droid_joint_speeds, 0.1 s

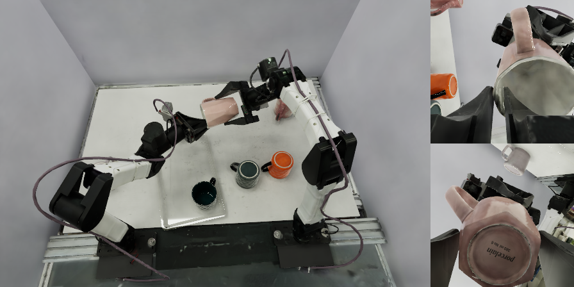R joints 15 107 107 -66 -46 86, 357 -56 289, 10 77 -63, -83 -28 -48, 82. L joints -29 91 40 52 23 -90, 338 3 249, 61 -79 2, -3 0 100, 10. Camera -139 -7 919, 51 -2 -86, -5 -100 -1

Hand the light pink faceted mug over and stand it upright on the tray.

[0.00, 0.01, 0.00, -0.01, 0.04, -0.01, 0.00, 0.00, 0.00, 0.00, 0.05, 0.02, -0.03, 0.99]
